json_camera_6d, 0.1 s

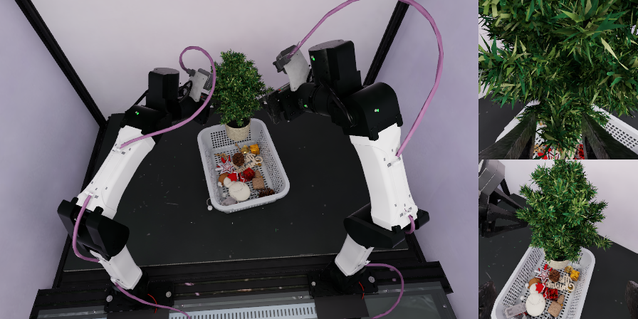R 91 -153 643, -48 -28 83, 80 -52 29, 91. L -73 -165 792, 62 -30 73, 76 48 -44, 33. Camera 927, -3 -57 -82
{"right": {"position": [0.091, -0.153, 0.643], "rotation": [-0.353, -0.807, -0.474, 0.804, -0.520, 0.288], "gripper": 0.091}, "left": {"position": [-0.073, -0.165, 0.792], "rotation": [0.220, -0.822, -0.526, 0.757, 0.484, -0.440], "gripper": 0.033}}

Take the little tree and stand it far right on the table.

{"right": {"position": [0.089, -0.161, 0.635], "rotation": [-0.337, -0.789, -0.514, 0.800, -0.528, 0.286], "gripper": 0.091}, "left": {"position": [-0.073, -0.179, 0.775], "rotation": [0.191, -0.785, -0.590, 0.756, 0.501, -0.421], "gripper": 0.000}}
